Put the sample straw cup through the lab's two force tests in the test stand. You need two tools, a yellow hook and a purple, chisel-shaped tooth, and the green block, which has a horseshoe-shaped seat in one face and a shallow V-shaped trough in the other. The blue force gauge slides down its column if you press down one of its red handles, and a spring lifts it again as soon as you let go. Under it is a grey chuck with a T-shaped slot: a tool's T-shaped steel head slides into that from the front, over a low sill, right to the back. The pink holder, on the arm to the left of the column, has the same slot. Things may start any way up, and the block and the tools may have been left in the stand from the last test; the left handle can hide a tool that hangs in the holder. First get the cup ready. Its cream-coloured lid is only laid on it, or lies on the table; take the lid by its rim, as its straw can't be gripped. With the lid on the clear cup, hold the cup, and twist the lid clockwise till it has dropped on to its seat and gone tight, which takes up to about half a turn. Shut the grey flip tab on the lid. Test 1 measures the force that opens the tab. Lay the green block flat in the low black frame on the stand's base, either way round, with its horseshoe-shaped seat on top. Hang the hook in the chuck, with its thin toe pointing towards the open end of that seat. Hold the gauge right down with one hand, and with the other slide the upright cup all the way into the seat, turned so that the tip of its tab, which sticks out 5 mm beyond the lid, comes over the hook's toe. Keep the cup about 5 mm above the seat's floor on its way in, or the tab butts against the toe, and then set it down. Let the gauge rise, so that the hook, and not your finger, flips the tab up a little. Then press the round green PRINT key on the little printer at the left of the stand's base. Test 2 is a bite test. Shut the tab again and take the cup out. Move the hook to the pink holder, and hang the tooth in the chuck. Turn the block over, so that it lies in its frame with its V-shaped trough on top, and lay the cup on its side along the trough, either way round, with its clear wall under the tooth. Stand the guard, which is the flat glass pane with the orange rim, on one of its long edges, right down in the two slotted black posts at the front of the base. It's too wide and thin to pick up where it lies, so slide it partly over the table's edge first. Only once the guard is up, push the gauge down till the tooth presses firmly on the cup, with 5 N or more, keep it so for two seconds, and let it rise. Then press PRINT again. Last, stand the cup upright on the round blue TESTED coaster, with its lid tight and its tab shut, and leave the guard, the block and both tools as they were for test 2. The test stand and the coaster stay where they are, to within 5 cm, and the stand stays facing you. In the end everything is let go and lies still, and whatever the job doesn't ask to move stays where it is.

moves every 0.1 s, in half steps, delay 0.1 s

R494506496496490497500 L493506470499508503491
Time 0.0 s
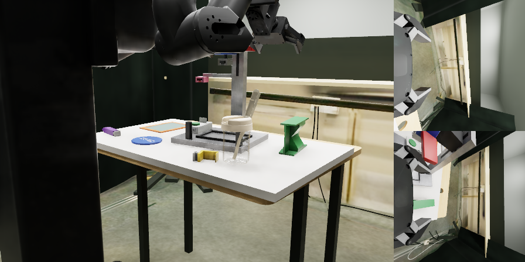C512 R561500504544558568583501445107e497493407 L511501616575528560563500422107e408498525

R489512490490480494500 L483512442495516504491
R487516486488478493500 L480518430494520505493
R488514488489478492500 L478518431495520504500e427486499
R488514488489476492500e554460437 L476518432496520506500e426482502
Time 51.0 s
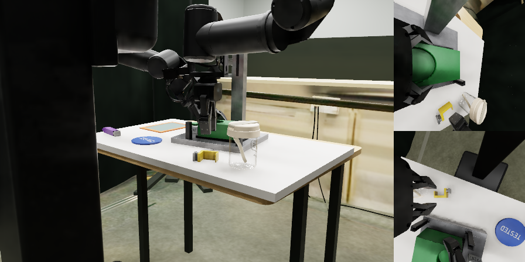C512 R508552478501600497533502594040e547478415 L520560522558571460447497416092e412483557

R503516501 L506500517
R504516503 L506500517
R503514501 L506500517
R504508500 L506500517
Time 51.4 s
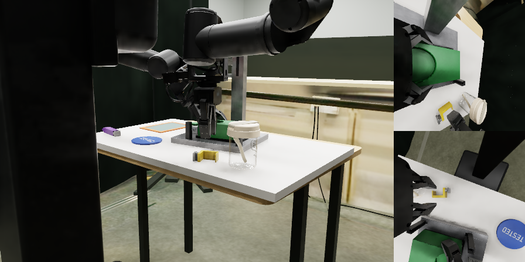C512 R508554478500600497533502594040e547479415 L520560522558571460447497416092e412483557

R503504501 L506500517
R504504500 L506500517
R504504500 L506500517
R504504500 L506500517
R504504500 L506500517
R504504500 L506500517
L506500517
L506500517
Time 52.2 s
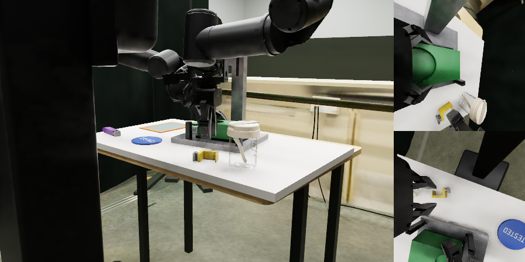C512 R508555478501600497534502594040e547479415 L520560522558571460447497416092e412483557

L506500517
L506500517
L506500517
L506500517
L506500517
L506500517
L506500517
L506500517
L506500517
R504518500503498501500 L504494514
R508536498504496503500 L503488512
R511540495 L504488514
R507534497 L502494510503500496490
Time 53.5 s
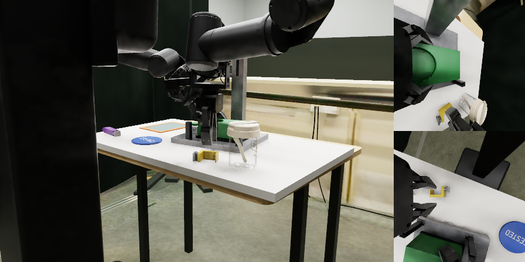C512 R509560478500600499532501595040e546478414 L520559523559571462447498415092e412483557

R504526498502500499500 L501498506
R498522501 L500500504
R497518499 L500500504
R496514502 L500500504
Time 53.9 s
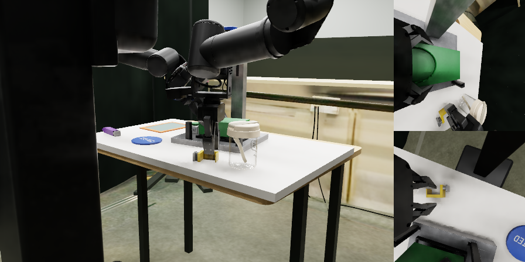C512 R510566477500600500532500595040e545479413 L521559524560571462447500415092e412483557

R498512501 L500500504
R499512503 L500500504
R499512503 L500500504
R497508504 L500500504
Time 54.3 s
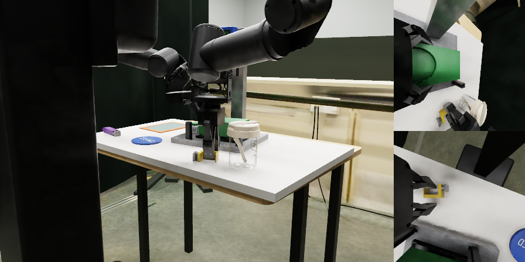C512 R510568477500600500532500595040e544480413 L520559525560571463447500415092e411482558

R496506502501500502461
R496506502501500502461
R500502500500500500474
R500500500500500500493
